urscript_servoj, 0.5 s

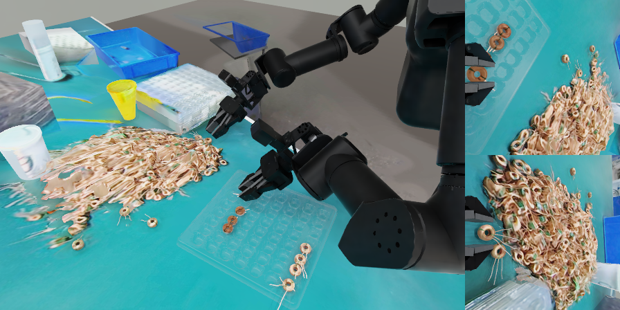R joints -32 -25 54 -70 -25 14 25, 508 -26 34, 41 71 -58, 87 -50 0, 29. L joints 7 42 -52 -118 59 -5 79, 298 200 53, 63 33 -71, 47 -89 0, 19. Camera 110 691 590, 33 -71 -63, -91 -42 0
servoj([-0.5610, -0.4417, 0.9438, -1.2148, -0.4333, 0.2359, 0.4334]) # right
rq_move(185) # right
servoj([0.1200, 0.7272, -0.9047, -2.0664, 1.0305, -0.0910, 1.3850]) # left
rq_move(208) # left

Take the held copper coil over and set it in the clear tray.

servoj([-0.6000, -0.3399, 0.9606, -1.0479, -0.4043, 0.1707, 0.4469]) # right
rq_move(186) # right
servoj([0.1462, 0.6863, -0.8775, -2.0041, 1.0034, -0.0890, 1.3357]) # left
rq_move(239) # left
